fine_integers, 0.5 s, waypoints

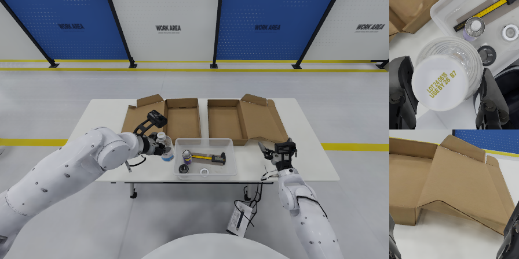R 506 -319 176, 100 7 -1, 7 -99 14, 120. L 447 164 238, 50 -40 -77, -63 -78 0, 66. Camera 132 30 772, 59 1 -81, 1 -100 -1
50625,-31904,17611,21853,2289,21787,11960,44694,16391,23785,26018,-9251,9409,6640

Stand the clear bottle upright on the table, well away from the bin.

50625,-31903,17611,21853,2289,21787,11960,46915,35605,21001,26996,-7303,9847,2503
